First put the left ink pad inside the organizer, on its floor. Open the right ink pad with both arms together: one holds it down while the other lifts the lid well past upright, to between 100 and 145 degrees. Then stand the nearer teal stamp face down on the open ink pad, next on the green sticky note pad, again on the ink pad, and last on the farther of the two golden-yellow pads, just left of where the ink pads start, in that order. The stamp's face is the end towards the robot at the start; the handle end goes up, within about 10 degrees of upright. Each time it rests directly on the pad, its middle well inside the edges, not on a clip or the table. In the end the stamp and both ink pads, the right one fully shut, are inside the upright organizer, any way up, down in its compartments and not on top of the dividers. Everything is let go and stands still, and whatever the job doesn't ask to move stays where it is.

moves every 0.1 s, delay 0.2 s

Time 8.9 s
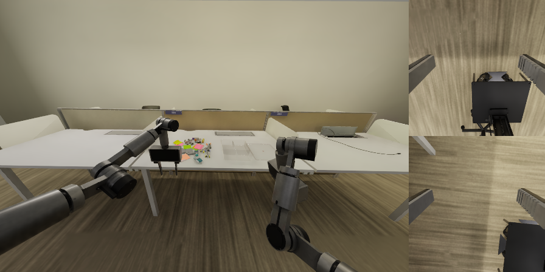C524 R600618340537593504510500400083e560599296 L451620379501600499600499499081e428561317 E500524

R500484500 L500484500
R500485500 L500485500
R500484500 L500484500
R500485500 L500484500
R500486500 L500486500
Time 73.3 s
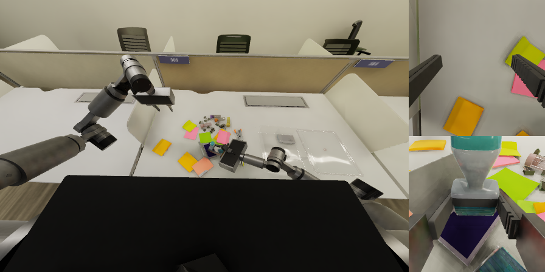C558 R507649322425543550555500584037e630620252 L443619366501594533600500497068e394583308 E500558

hold
hold
hold
R500500500500500499514
R500500500500500499512
R500499500500500500505
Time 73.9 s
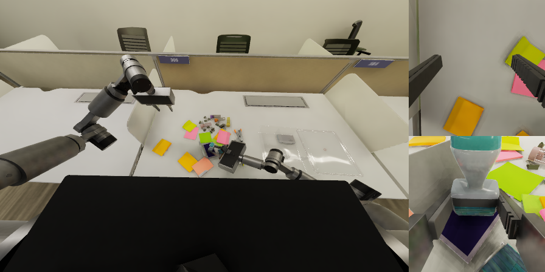C558 R506651322424543550555500584039e629621251 L443619366501594533600500497068e394583308 E500558

hold
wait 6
R500498500
R499497500
R500498500500500500493
R500499500500500500493e498502495
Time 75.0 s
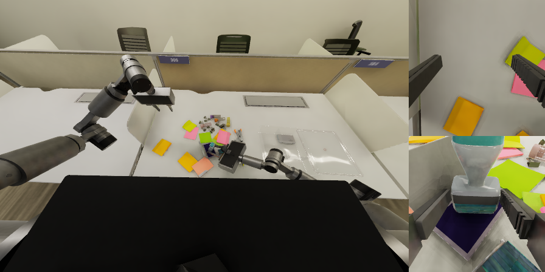C558 R506651322425544549555500584048e629621251 L443619366501594533600500497068e394583308 E500558

R500500500500500500486e498502495
R500500499500500501486
R500500500500500500486
R500500500500500500493
R500499500500500500493
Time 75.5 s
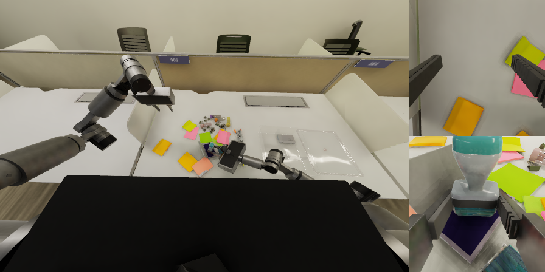C558 R506650321424543549554500584037e628622250 L443619366501594533600500497068e394583308 E500558

R500480500500500500493
R500460500
R500454500
R500454500
R500473501
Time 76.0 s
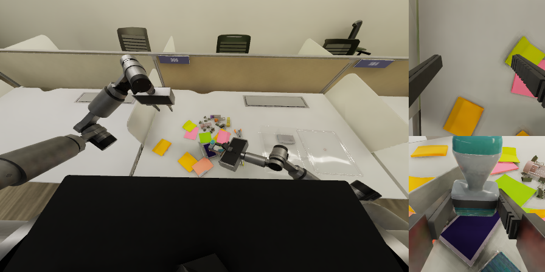C558 R506640322425544549555500584037e628621252 L443619366501594533600500497068e394583308 E500558

R500493501
hold
hold
hold
R493499500e493501505
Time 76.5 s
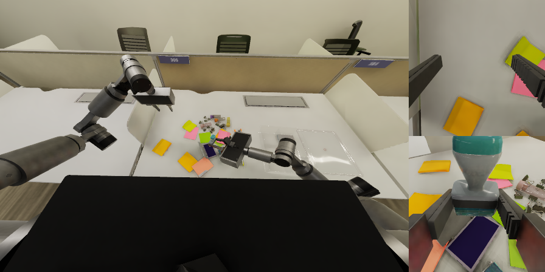C558 R506630322425543550555499584037e625620258 L443619366501594533600500497068e394583308 E500558

R474495502499501500490e476503519
R454489504e458501535
R443482504e446496543
R442477501501501500490e443490542
R451477499502502499490e449487535
R469483499503501499490e467489521
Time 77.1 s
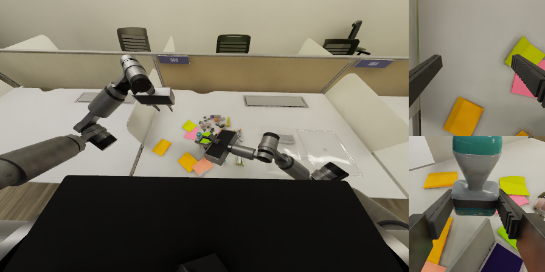C558 R486626324425544550556501583037e610620270 L443619366501594533600500497068e394583308 E500558

R488493499e488495508
R497499499
hold
hold
hold
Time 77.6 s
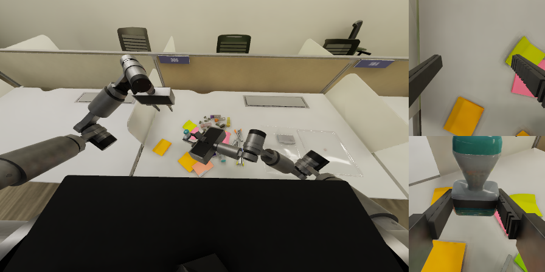C558 R475620323426543552557499582037e596617279 L443619366501594533600500497068e394583308 E500558

R498500503500501501490e498501499
R491504507499503501490e490502498
R482509512498504501490e479503497
R473513515498505501490e470504495
R467517515498507501490e462504492
R461520512499507501490e457503489
R459523509499507500490e454501486
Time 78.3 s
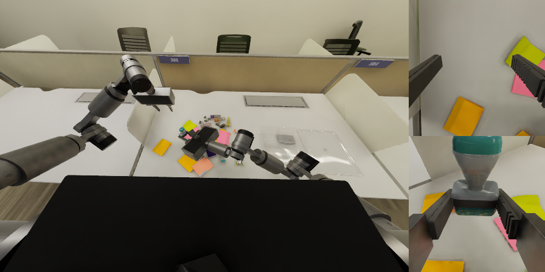C558 R467625330430544557564502577037e586618278 L443619366501594533600500497068e394583308 E500558

R457523502500506499490e452498483
R456522496502504498490e452496480
R458518491503503497490e455494479
R461515487503502497490e458491479
R465511485503501498490e464491480
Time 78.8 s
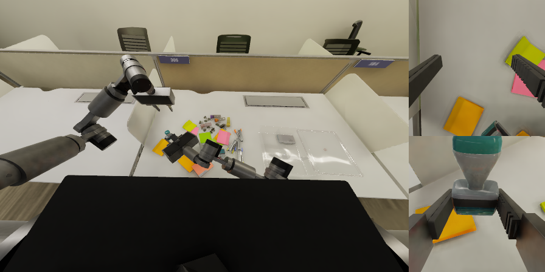C558 R445638333438544565572500569037e562618270 L443619366501594533600500497068e394583308 E500558

R472507485503500498490e471491482
R479503487503499498490e479493486
R487502492e487495492
R495500497e495498497
hold
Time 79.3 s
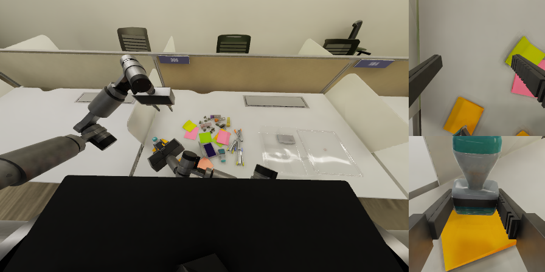C558 R430643327441543568573493568037e547614261 L443619366501594533600500497068e394583308 E500558

hold
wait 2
R500507499e499501495
R499522497e497504486
R499525496e497504485
R500512497e498501493
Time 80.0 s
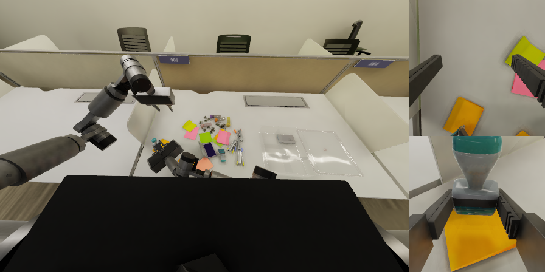C558 R429646326441543568573493568037e545614259 L443619366501594533600500497068e394583308 E500558

R500502499
hold
hold
hold
R500499500500500500514
R500500500500500500511
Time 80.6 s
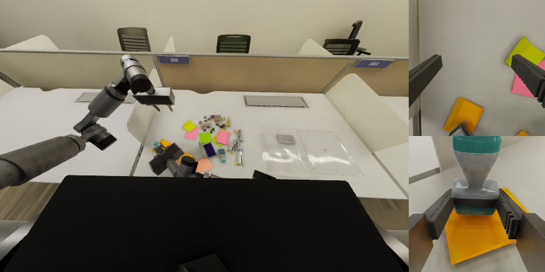C558 R429651326441543568573492568037e545615256 L443619366501594533600500497068e394583308 E500558

R500500500500500500505
hold
hold
hold
hold
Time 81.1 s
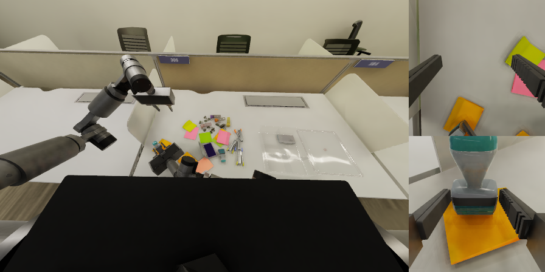C558 R429651326441543568573493568048e545615256 L443619366501594533600500497068e394583308 E500558

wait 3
R500500500500500500493
R500499500500500500493
R500499500500500500486
R500500500500500500486
R500500500500500500486
R500500500500500500493
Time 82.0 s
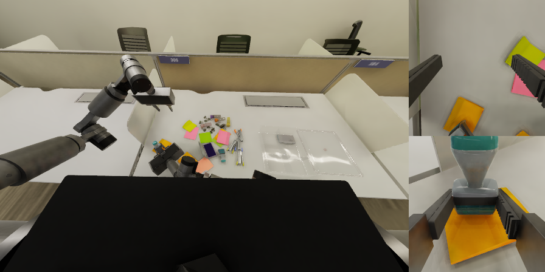C558 R429651326441543568573492568037e545615256 L443619366501594533600500497068e394583308 E500558

R500500500500500500493
R500477500500500500493
R500454500
R500470500e496498496
R500494500e497501492
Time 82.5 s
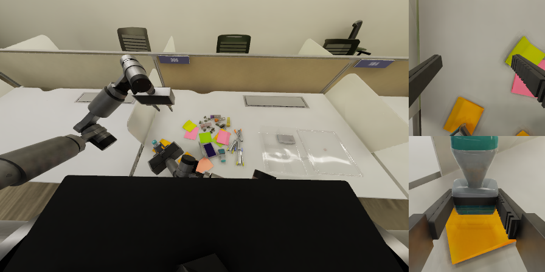C558 R429645325441544568573492568036e545615256 L443619366501594533600500497068e394583308 E500558

hold
hold
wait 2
R502500502e499499500
R506499507501501498490e500499501
R512499513503503495490e500499502
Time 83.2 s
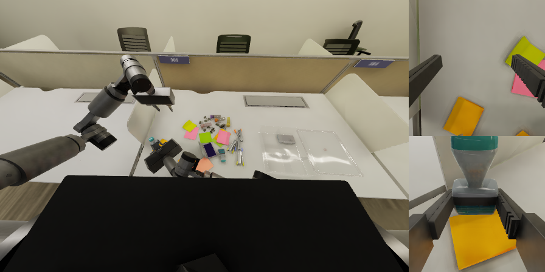C558 R429639325441543568573493568036e544614256 L443619366501594533600500497068e394583308 E500558

R518499519504503493490e501499503
R524497525504504491490e502500504
R531497531504505490490e503499505
R537497534505505488490e504500506
R545497537505507486490e504500506
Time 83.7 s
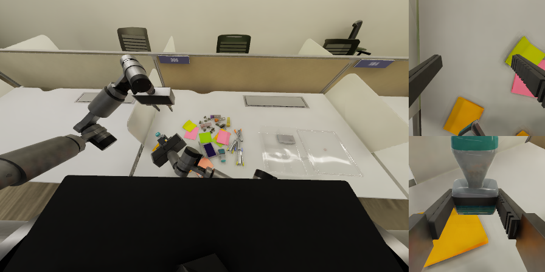C558 R439639335450546573575480563036e544614257 L443619366501594533600500497068e394583308 E500558

R552496540504508484490e504499507
R558495540503508482490e505499508
R565495539502508481490e506499509
R571495536500508481490e507500509
R577496533498509480490e507499510
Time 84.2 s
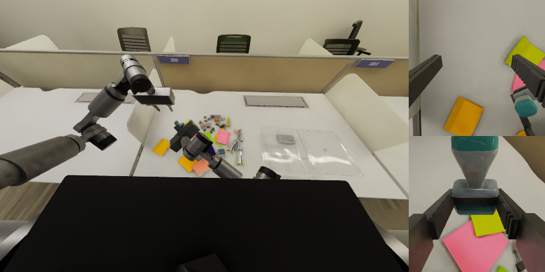C558 R467637355476552582571452552036e547614261 L443619366501594533600500497068e394583308 E500558

R581496529496510480490e507498511
R586496523494510480490e507498511
R588496516492510480490e508498511
R588497509489510481490e508497512
R588498502487509483490e508497512
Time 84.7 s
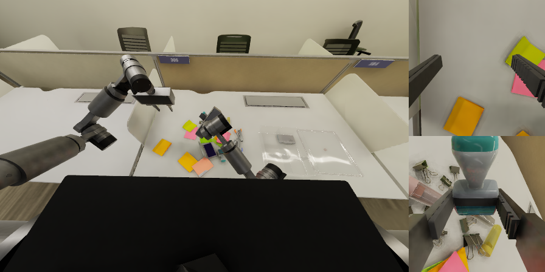C558 R511635370512561578556431546036e551613266 L443619366501594533600500497068e394583308 E500558

R586499494485509485490e509497511
R583500486482509487490e509496512
R577500479482508489490e509496512
R571501473481507492490e510497511
R564501469480507495490e509496511
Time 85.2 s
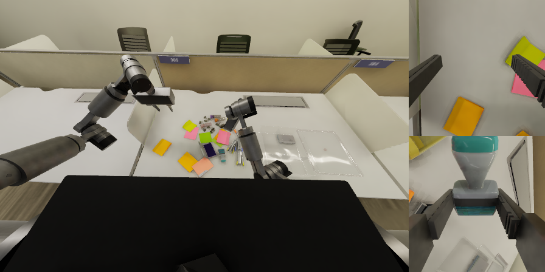C558 R557634366543573554543431559036e556612272 L443619366501594533600500497068e394583308 E500558

R557502465480507498490e509495511
R548502463480506500490e510496510
R541502462481505502490e509496510
R534502462483504505490e509497508
R526501463484503506490e509497508
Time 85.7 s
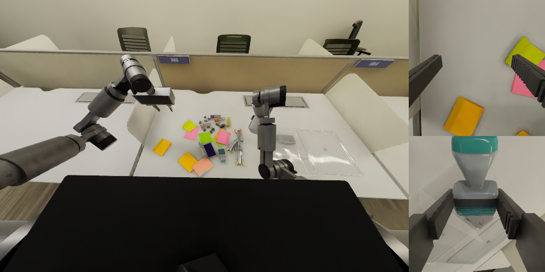C558 R589635347551584518547455576036e561610278 L443619366501594533600500497068e394583308 E500558

R520501465485503507490e508496508
R515500469487503507490e507496507
R510500473489503507490e506497506
R506500477491502508490e506497505
R504499481493501507490e505498504
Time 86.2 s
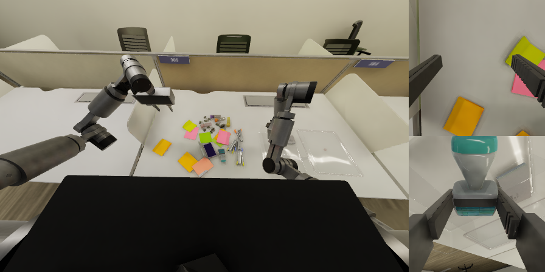C558 R600636327540591490555485582036e565608282 L443619366501594533600500497068e394583308 E500558

R503499485495501505490e504498503
R501499489496501504490e503499502
R500500494498501503490e501499501
Re500500500
hold
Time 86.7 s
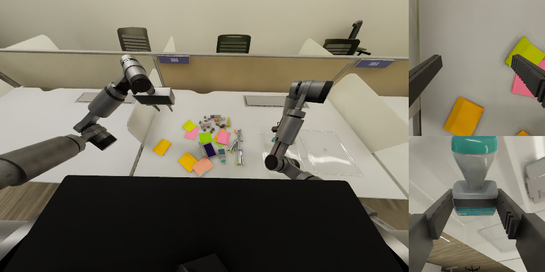C558 R602636319530593479558500582036e568607283 L443619366501594533600500497068e394583308 E500558

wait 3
R501512501500499499490e499505494
R502541502e496515481
R500562500e495520473
R496552497e496516477
R497522498e498506491
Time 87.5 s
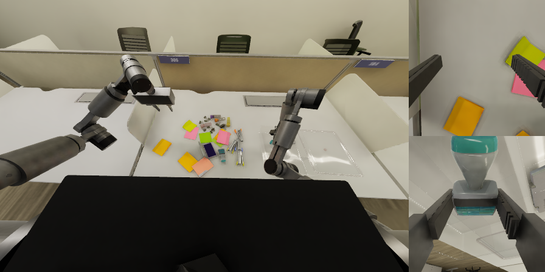C558 R603647319531593480558498582036e567610280 L443619366501594533600500497068e394583308 E500558

R500504499
hold
hold
hold
R500500500500501501515
R500500500500500501515
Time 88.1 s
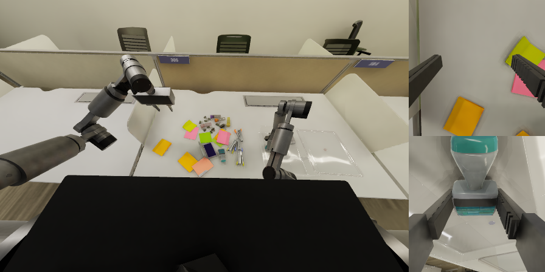C558 R602657319531593479557499582036e566614274 L443619366501594533600500497068e394583308 E500558

R500499501500500500508
hold
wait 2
R500480500
R500460500
R500453501500500500494
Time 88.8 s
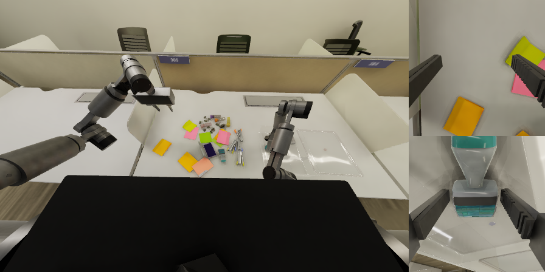C558 R602655319529593479558500582050e566613275 L443619366501594533600500497068e394583308 E500558

R500454501500500500494
R500474501
R500493501
hold
hold
